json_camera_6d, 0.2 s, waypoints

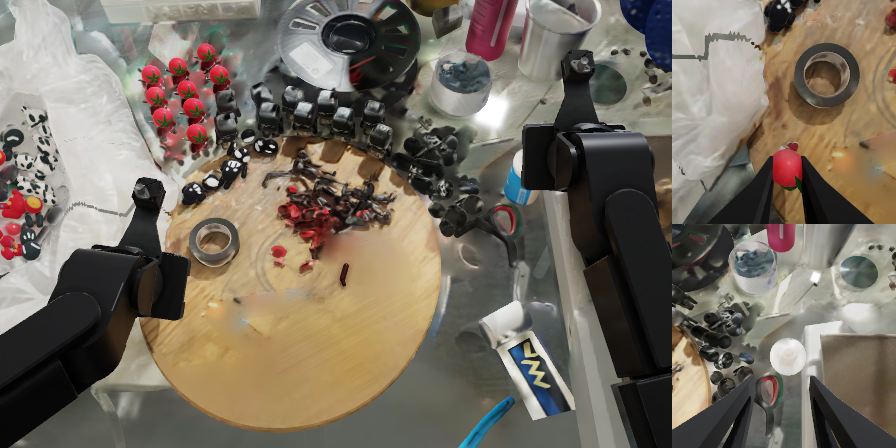R 240 -82 834, -3 -17 99, 100 -2 2, 41. L -198 64 833, 6 6 100, 99 14 -7, 20. Camera 820, 0 -50 -86
{"right": {"position": [0.240, -0.082, 0.834], "rotation": [-0.018, -0.985, -0.169, 0.999, -0.022, 0.022], "gripper": 0.041}, "left": {"position": [-0.198, 0.064, 0.833], "rotation": [0.141, -0.989, 0.051, 0.988, 0.138, -0.066], "gripper": 0.020}}

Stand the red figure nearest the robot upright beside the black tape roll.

{"right": {"position": [0.241, -0.082, 0.834], "rotation": [-0.016, -0.985, -0.169, 1.000, -0.020, 0.021], "gripper": 0.042}, "left": {"position": [-0.196, 0.070, 0.837], "rotation": [0.138, -0.988, 0.066, 0.988, 0.133, -0.074], "gripper": 0.000}}
